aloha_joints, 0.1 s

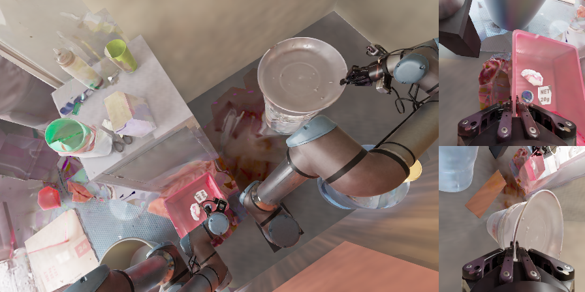R joints 8 -62 71 -77 -59 -41, 348 -777 437, 47 38 -79, 57 55 61, 6. L joints 5 -91 155 -143 -80 1, 197 20 165, 16 18 -97, 98 4 17, 9. Camera 125 -167 1299, 31 -3 -95, -52 -84 -14
[0.085, -1.582, 2.697, -2.504, -1.390, 0.017, 0.10, 0.137, -1.083, 1.237, -1.337, -1.028, -0.711, 0.07]

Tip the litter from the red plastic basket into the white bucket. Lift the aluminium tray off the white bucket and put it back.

[0.084, -1.665, 2.679, -2.405, -1.390, 0.016, 0.00, 0.137, -1.090, 1.211, -1.309, -1.027, -0.712, 0.00]
